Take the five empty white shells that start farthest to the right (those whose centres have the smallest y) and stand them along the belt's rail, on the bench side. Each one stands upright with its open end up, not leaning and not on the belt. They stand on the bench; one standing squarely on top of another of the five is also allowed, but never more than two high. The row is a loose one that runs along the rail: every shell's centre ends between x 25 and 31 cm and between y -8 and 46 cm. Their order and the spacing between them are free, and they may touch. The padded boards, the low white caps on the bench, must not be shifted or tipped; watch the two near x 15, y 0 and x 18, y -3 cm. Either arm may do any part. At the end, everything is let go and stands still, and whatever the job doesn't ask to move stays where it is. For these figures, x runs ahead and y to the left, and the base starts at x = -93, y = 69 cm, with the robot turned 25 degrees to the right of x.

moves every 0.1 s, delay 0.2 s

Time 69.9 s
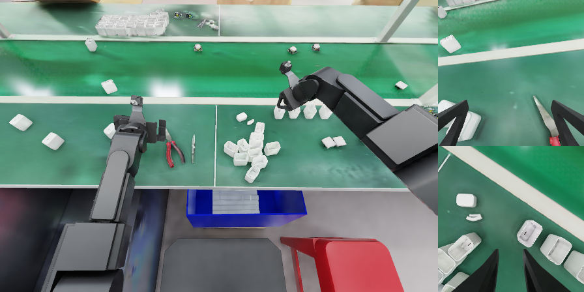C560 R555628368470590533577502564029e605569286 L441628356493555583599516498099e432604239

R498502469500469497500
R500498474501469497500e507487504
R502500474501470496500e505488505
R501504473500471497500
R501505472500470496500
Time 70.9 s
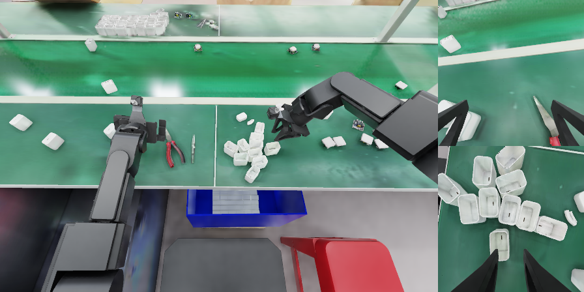C560 R546636341456589493486500599029e607561291 L441628356493555583599516498099e432604239

R506509496499500497500
R506505498
R504504497
R505504497
R504504497
R504503498
R503502499
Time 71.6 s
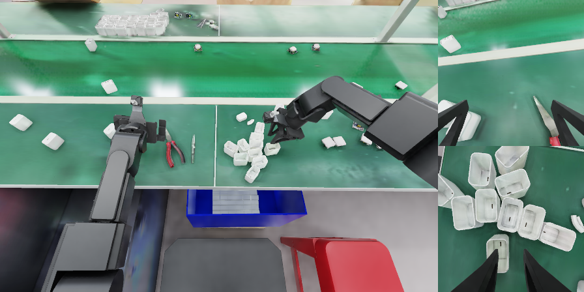C560 R545638341457590494486500599029e604562292 L441628356493555583599516498099e432604239

R503501499
R502501499
R502501499
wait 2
R501506500
R501511501499501500500
R501512500
R496511500
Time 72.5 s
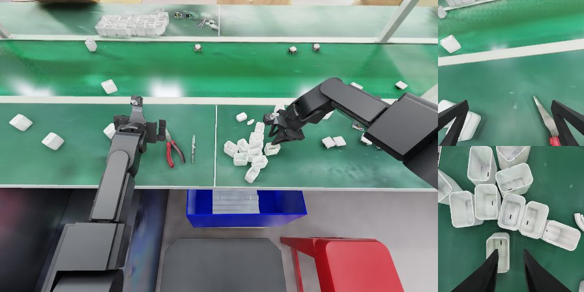C560 R547640341458590494486500599029e604562292 L441628356493555583599516498099e432604239

R493508499
R493507499
R495504500
R495502500
R496500500
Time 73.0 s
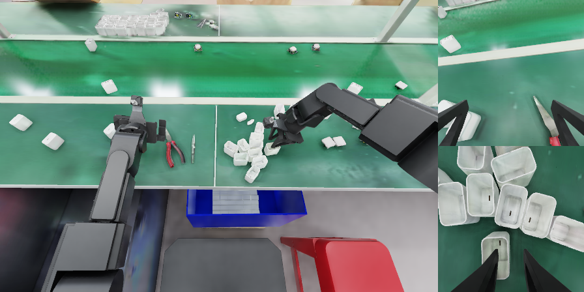C560 R547644341458591494487501599029e602563293 L441628356493555583599516498099e432604239

R495500500
R495500500
R495500500
R496499500
hold
hold
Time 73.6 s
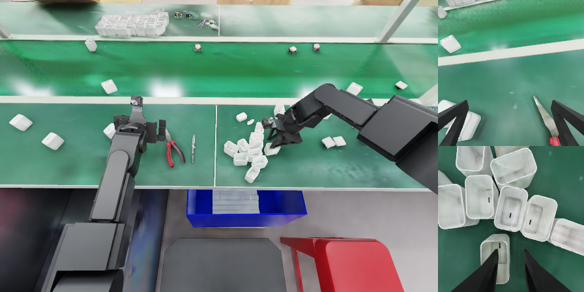C560 R546645341458590493486501599029e602563293 L441628356493555583599516498099e432604239

hold
R499499500500500501470
R499499500500500501470
R501500500500500500484
hold
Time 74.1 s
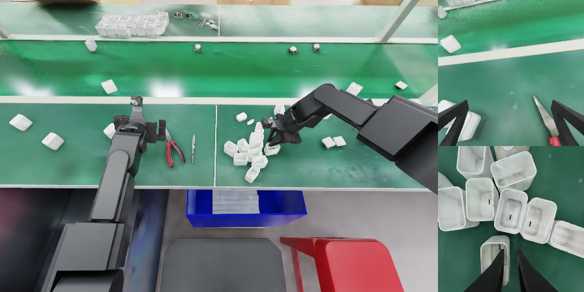C560 R546644341457590493486501599009e601563293 L441628356493555583599516498099e432604239

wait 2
R501491502
R501483502
R500470505
R498459507502500502498
R503459509503501502498
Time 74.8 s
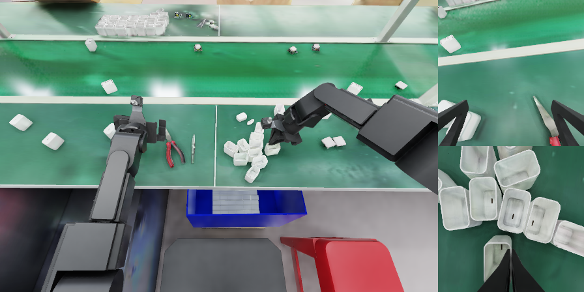C560 R545643340459591491486503599002e602563293 L441628356493555583599516498099e432604239

R505462511503501502498
R505475508502500502498
R503484506502500502498
R504490505
R504490504
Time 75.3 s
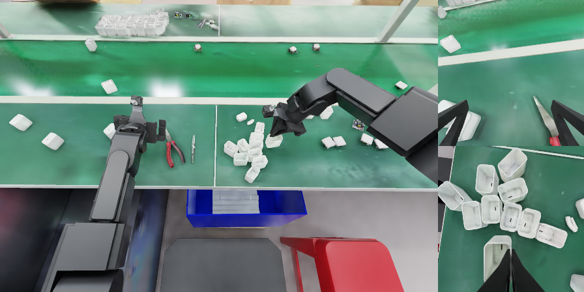C560 R544632342458591492486503599002e605561293 L441628356493555583599516498099e432604239

R504490504
R504490504
R503492504
R502494503
R500497501
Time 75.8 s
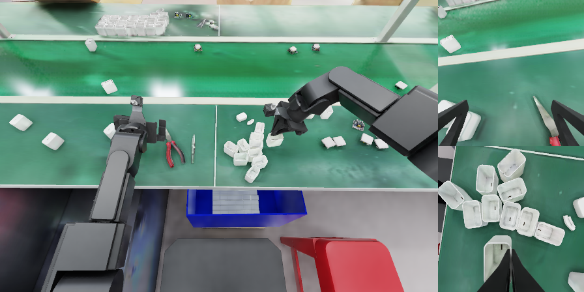C560 R545630342458590493486502599002e606560292 L441628356493555583599516498099e432604239

hold
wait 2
R501499511500511500498
R502498522500523500498
R505503525500529500498
R506510521498530500498
